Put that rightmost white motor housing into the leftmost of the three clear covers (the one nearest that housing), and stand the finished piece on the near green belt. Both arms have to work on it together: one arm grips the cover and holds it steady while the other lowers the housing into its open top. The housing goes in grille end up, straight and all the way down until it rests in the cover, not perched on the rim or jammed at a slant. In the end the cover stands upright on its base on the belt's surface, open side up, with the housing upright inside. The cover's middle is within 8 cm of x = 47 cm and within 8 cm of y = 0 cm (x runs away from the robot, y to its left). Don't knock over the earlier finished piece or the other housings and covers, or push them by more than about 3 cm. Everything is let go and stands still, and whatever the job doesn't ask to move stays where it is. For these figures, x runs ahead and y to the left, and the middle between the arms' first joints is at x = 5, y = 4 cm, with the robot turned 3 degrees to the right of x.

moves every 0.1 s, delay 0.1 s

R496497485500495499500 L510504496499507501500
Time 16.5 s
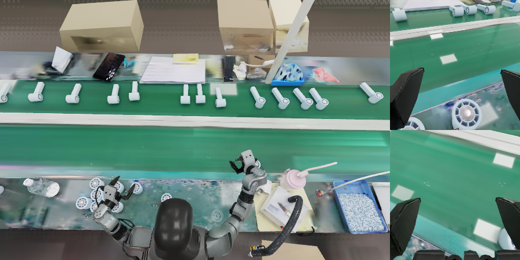C563 R556742334465562571592507539082e552730268 L421738306541526588591497459082e431750241

R492493470499490498500 L519509491498514502500
R488488455499485497500 L526512488498519503500
R483485449500482497500 L529511488499521503500e496494480
R478489445500479498500 L529510488499521503500e494492480
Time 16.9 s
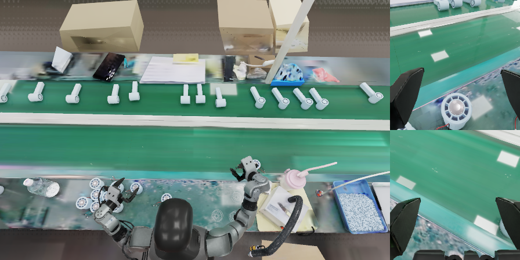C563 R555742322461566565587504548082e557730260 L427741303553530580584497446082e431749238

R477490444501479499500 L530509488500522503500
R480494444501479499500 L529508489501521503500
R481498445502479498500 L528510487500521503500
R483504446502480498500 L528511487499521503500e490490489
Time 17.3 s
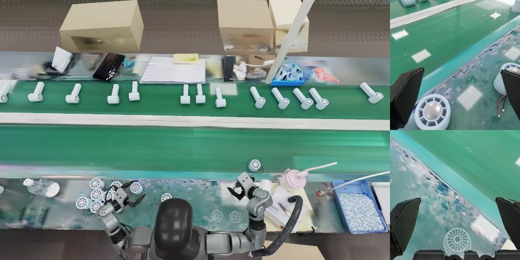C563 R548742301449569551574504568082e562728242 L437745298569533564568499426082e429747233

R485508447502480497500 L527511487498521503500e487487489
R486515449502480497500 L528510487498522503500
R486519452503480496500 L528509488499521502500
R488521456503481497500 L528511486499520502500
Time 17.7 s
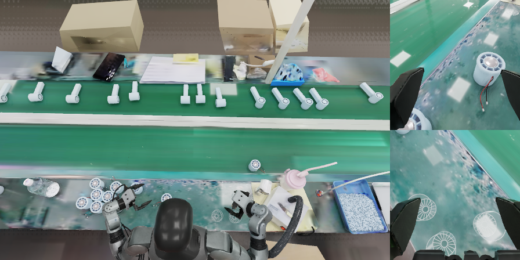C563 R542747282441571537556503583082e560727224 L446750293582538543547499412082e425744231

R489522459502482496500 L526512486499520503500e488490500
R491519466501485497500 L525511487499520503500e485488501
R494517471500488497500e491485478 L525510487498519502500
R498510483500494498500e496487487 L518505493500512500500
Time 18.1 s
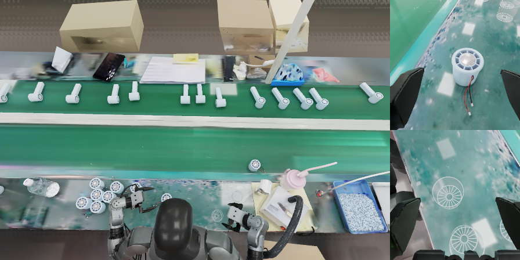C563 R537755267436573525536500593082e553725212 L456755287588543518521498402082e422741231

R500505492 L508502497500505500500
R501501498
R502501498
R503501498 L499498501
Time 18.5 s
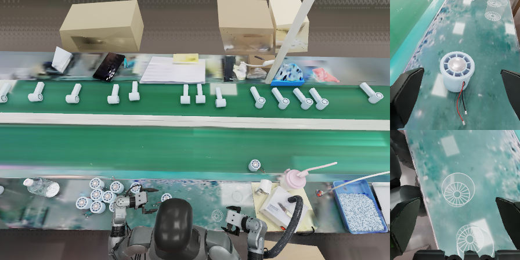C563 R536756266437574523533498594082e553723210 L459756286589543514516497401082e421741232

R503501497 L499498501
R502501498 L499498501
hold
hold
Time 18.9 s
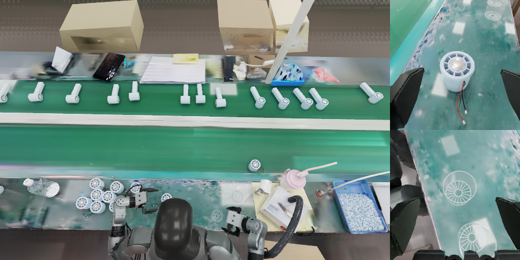C563 R537757265437574523534499594082e552722209 L458756286589543514516498401082e421741232

hold
hold
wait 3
R494512503 L508509502
R488524506 L515516504
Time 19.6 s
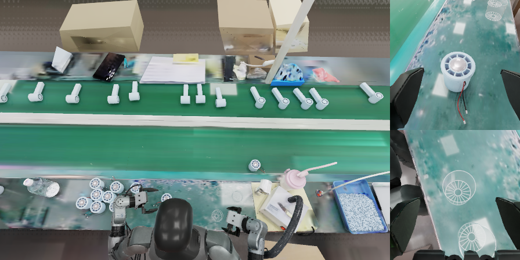C563 R537757265437574524535499594082e552723209 L459755286589543514517498401082e421741232

R490523504 L514516503
R490522503e507495504 L513515502e495496501
R490520503e510492505 L512514502e493494501
R489520503 L513513501
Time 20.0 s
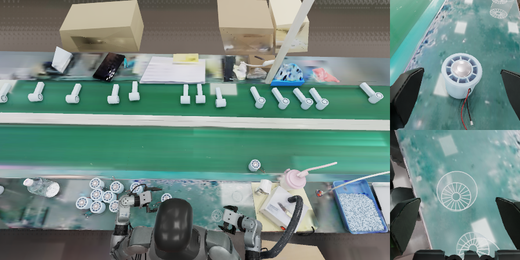C563 R534764267437574524535499593082e552724210 L463760288589544515517499401082e422742233

R490517503 L512512501
R494512502 L508509500
R495510501 L506508500e497498501
R495508501e504499504 L505507500e496497502
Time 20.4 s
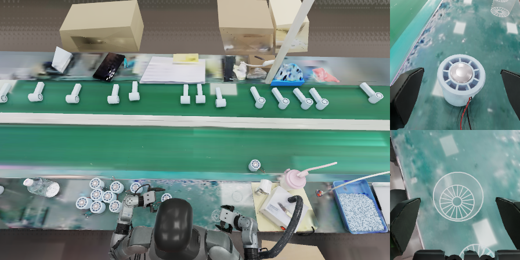C563 R531769268437574524536500593082e554724212 L466763288589543514517498401082e422742234

R495508501e504499504 L506506500
R495508501 L506505500
R495507501 L505505500
R495507501 L505505500
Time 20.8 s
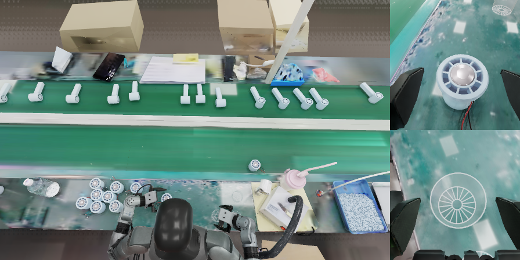C563 R530772269437574524536500593082e555724212 L468765289589543514517498401082e421741234

R496506501 L504505500
R497504501 L503504500
R498502500500498500460 L502503500500500500460
R498501500500498500460 L502502500500500500460
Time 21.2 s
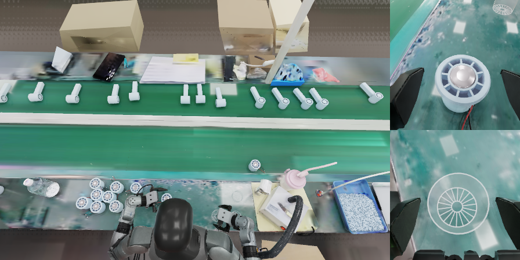C563 R529774269437574524536500593075e554725213 L469766289589543514517498401075e421742235

R498501500500498500460 L502502499500501500460
R498500500500499500460 L502502499500501500460
R499500500500499500460 L502502499500500500460
R499500500500499500460 L501502499500500500460
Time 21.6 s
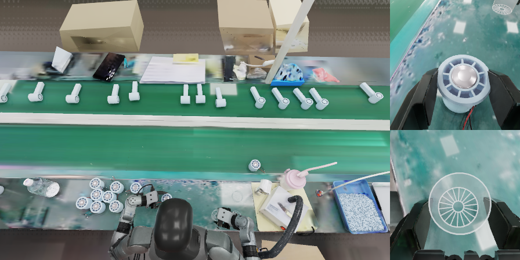C563 R529774269437574524535500594054e555725213 L469766289589543514516499401047e421742235

L501501499500500500460
hold
hold
hold
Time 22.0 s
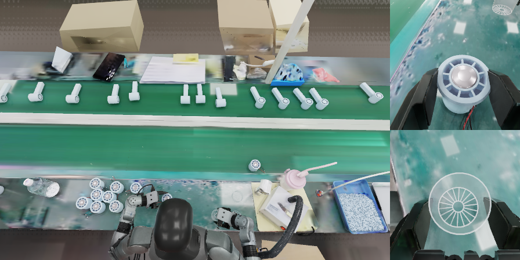C563 R529774269436574523535500594054e555726214 L469766289589543514516499401047e421742235

hold
R493492506
R486484513
R474484524500502500490
R465489531500504501490
R460496534499505501490
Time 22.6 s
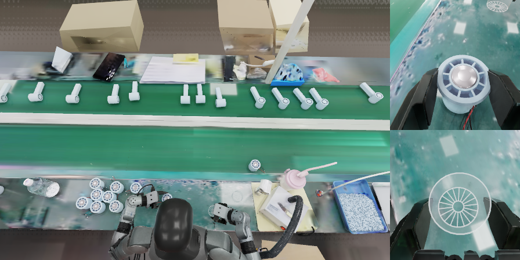C563 R523769276437573525534498594054e556728220 L469766289589543514516499401047e422742235

R460501533497505500490
R465508529496505499490
R469513524496505499490
R480518515496504498490
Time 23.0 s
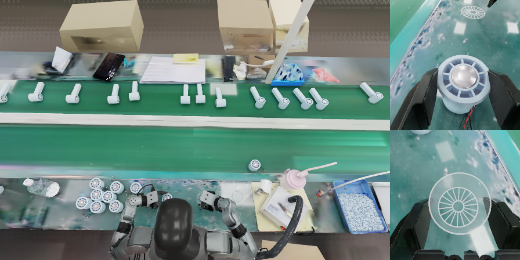C563 R509768290436572527538499593054e556737237 L469766289589543514516499401047e422742235

R487519511498502498490
R495514506
R498507505
R499501504501500500517
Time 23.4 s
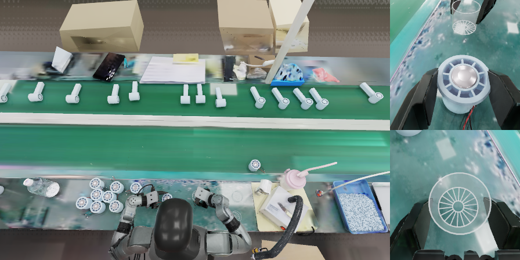C563 R504774293438574526540501592054e552741243 L469766289589543514516499401047e422742235

R500501503501501500517
R500500503500501500513
R499498503
R499498503
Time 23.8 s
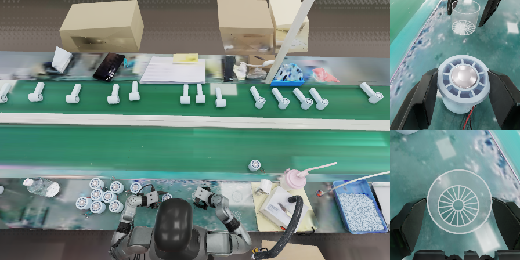C563 R504774293438574526540502592069e552741243 L469766289589543514516499401047e422742235

R500499502
R500499502
R499499502504501506500 L500488500
R499500502506501512500 L500475500
R498499502507500516500 L505460502500501498490
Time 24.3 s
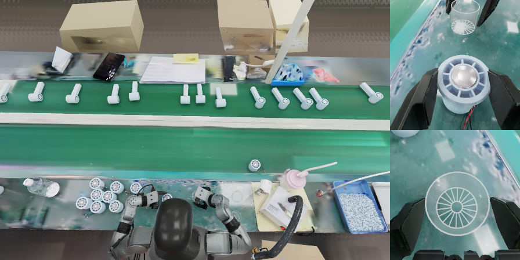C563 R504775293436571528541501591069e552741241 L469765288589544514516498401047e421742235

R496497503508499518500 L512451505500502497490
R496497503509499518500 L528462509499505494490
R496497502509499518500 L541477511498508492490
R497497501508499518500 L550493512497509491490
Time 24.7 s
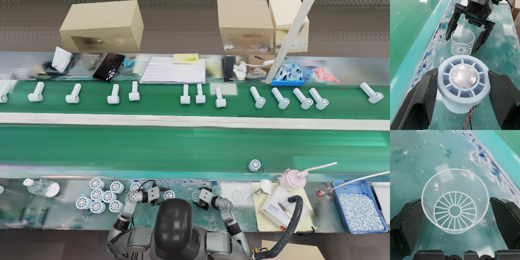C563 R503775294424555535541500591069e549742234 L475751291591540511512498401047e419741242

R497498500507500519500 L552500511495509492490
R498498499505500513500 L549504511495509493490
R499498499502500507500 L546505511496508494490
R499498498501499502460 L537505510497507495490
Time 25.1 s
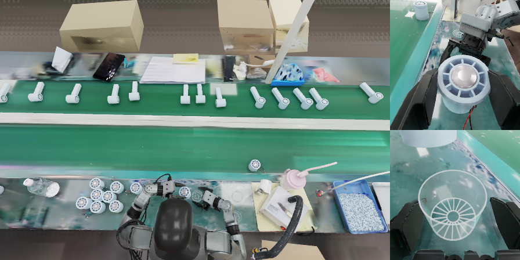C563 R503775295416539539542499591069e547743232 L494749294595530498501493400047e427746256

R499498498500500502460 L529502509499505496490
R499498499500500502460 L516500506500503498490
R499499499499500501460 L507498504
R499499499499500501460 L502497503
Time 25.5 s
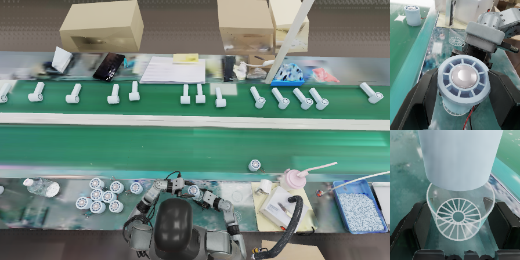C563 R503775295416537539541499591054e547743232 L503751296596527492495489401047e434748262

R499499499500500501460 L501496503
L501495503503500499490
L502494503503501499490
L501496502
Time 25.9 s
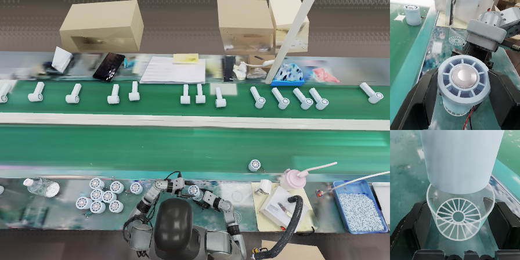C563 R502774295415537539541499591054e547743232 L503751296596527492495489401047e434748262

L501497501
hold
hold
L506499495
L511498490
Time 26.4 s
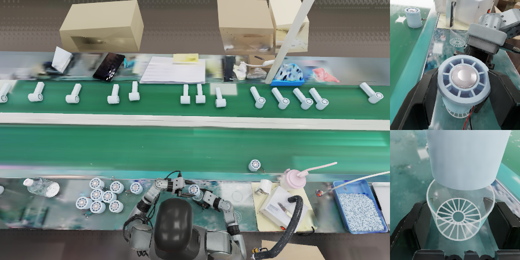C563 R502774295415537539541499591054e547743232 L504751297596526492495491401047e434748262

L512501490
L509505492
L505508496
L502508498
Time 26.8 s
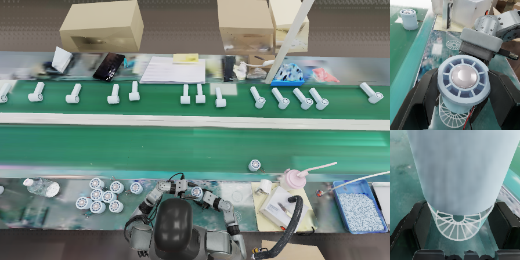C563 R502774295415537539541499591054e547743232 L507751294596526492494491401047e435749262

L499506500
L496506501
L494504502
L492504503
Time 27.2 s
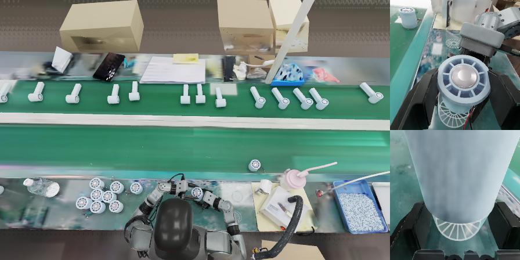C563 R502774295415537539541499591054e547743232 L507752294596526492494491401047e435749261

L493502503
L496503501
L498505501
L499508500
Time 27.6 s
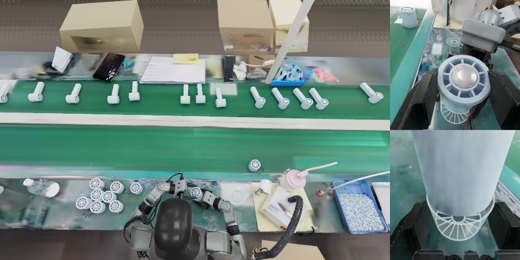C563 R502774295415536538541499591054e547743232 L506753294596526491493492401047e435749261

L500510500
L500508499
L500505500
L499503500
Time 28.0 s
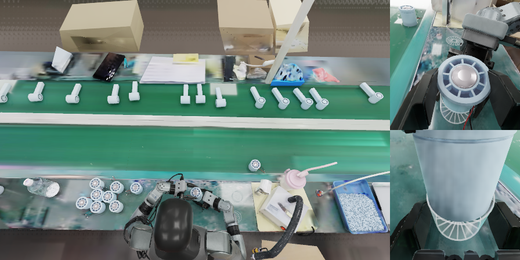C563 R502774294415537538541500591054e547743232 L506754294596525491493492401047e435749260

L499503500
L499503500
L499503500
L499503500
L499503500
L499502500
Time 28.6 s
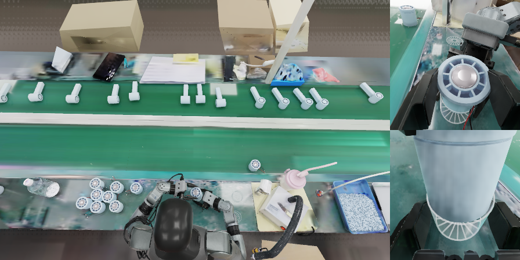C563 R502774294415537538541500591054e547743232 L506755294596525492494492401047e435749260

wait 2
L502503499501499505490
L505504499502500510490
L506506498504500513490
L506507497506501513490
L505510497506501511490
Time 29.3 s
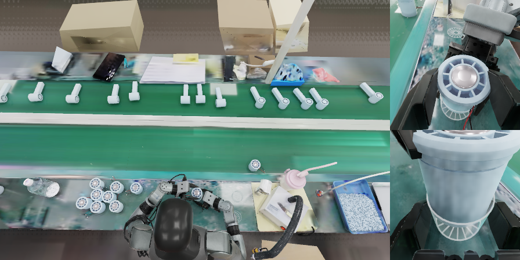C563 R502774295415537538541500591054e547743232 L507757294593536493495494400047e435749262

L504511498505501509490
L503508498503501506490
L502506498502501503490
L502505499
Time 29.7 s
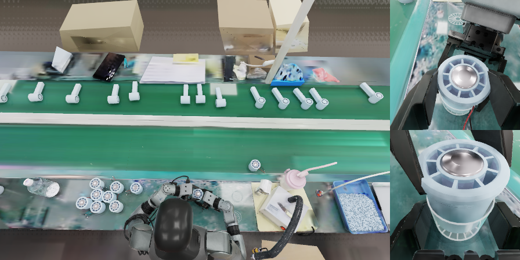C563 R502774295415537538541500591054e547743232 L508761293589546495496498400047e436748264

L501506499
L501506499
L501505499
L501505499
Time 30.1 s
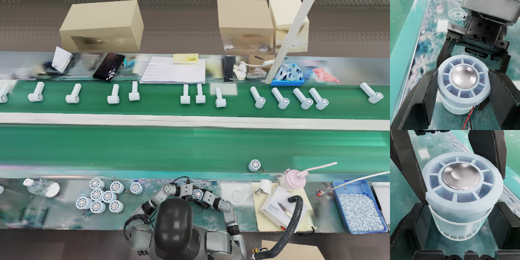C563 R502774295415537538541500591054e547743232 L508763293588547496496499400047e436748263

L501503499
hold
L502499499
L501499499
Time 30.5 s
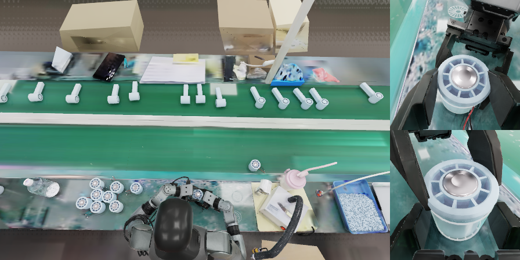C563 R502774295415537538541500591054e547743232 L508765293588547496496499400047e435748263

L501499499
L501499499
L501499499
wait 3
L501499499500500499524
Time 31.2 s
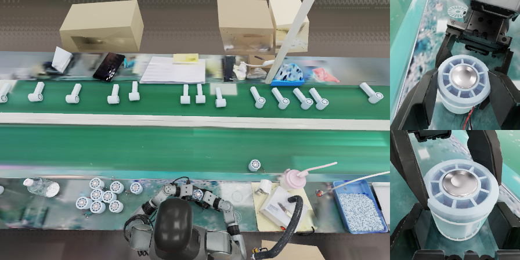C563 R502774295415537538541500591054e547743232 L508765293588547495495499400047e435748263

L501499499500500499524
L501499500500500500520
L500499501
L500499502
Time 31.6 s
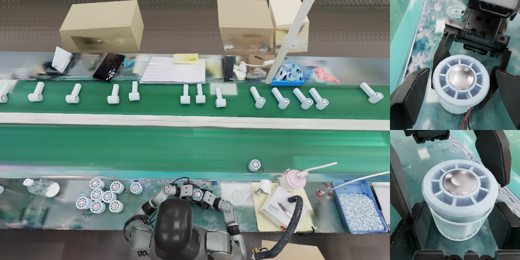C563 R502774295415537538541499591054e547743232 L508765293588547495495498400070e435749262

L501498501
hold
L488491501
L476483501
